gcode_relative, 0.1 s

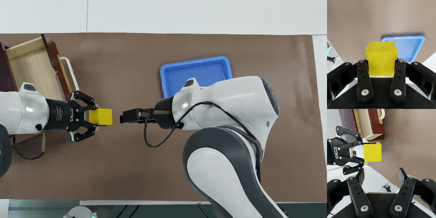R 483 77 337, -8 78 -61, 3 -61 -79, 68. L 492 180 291, 1 -55 -84, 100 7 -3, 44. Camera 455 -12 838, 11 0 -99, 0 -100 0

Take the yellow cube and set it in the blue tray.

T1 G91 G1 X-0.7 Y6.8 Z-2.2 A0.4 B0.0 C-0.1 S67.5
T2 G91 G1 X-1.7 Y-2.5 Z0.3 A-0.3 B-0.3 C-0.2 S3.7
